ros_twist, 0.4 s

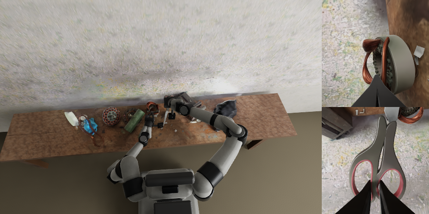R 536 -52 271, 69 10 -71, -1 99 12, 11. L 546 81 69, 94 -26 -21, -18 13 -97, 0. Camera -87 21 1309, 48 -1 -88, -6 -100 -2

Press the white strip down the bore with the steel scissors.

right_twist: {linear: {x: -0.044, y: -0.064, z: -0.089}, angular: {x: 0.07, y: 0.33, z: -0.23}}
right_gripper: {position: 0.000}
left_twist: {linear: {x: 0.000, y: 0.000, z: 0.000}, angular: {x: 0.00, y: 0.00, z: 0.00}}
left_gripper: {position: 0.000}
